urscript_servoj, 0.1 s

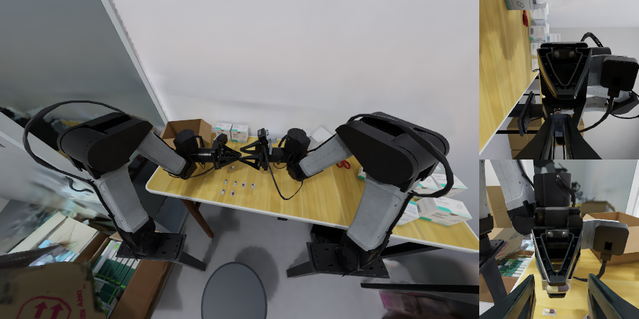R joints 29 110 40 69 -61 0, 283 14 156, 0 100 -1, 100 0 -1, 47. L joints -21 107 34 72 69 -90, 281 35 149, 1 -100 -1, 2 -1 100, 11. Camera -83 -11 553, 65 7 -76, 7 -100 -4
servoj([0.5031, 1.9120, 0.6973, 1.1967, -1.0713, -0.0034]) # right
rq_move(132) # right
servoj([-0.3685, 1.8684, 0.5867, 1.2557, 1.1956, -1.5629]) # left
rq_move(227) # left

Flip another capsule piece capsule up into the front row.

servoj([0.5108, 1.9257, 0.6972, 1.2005, -1.0661, 0.0010]) # right
rq_move(131) # right
rq_move(245) # left
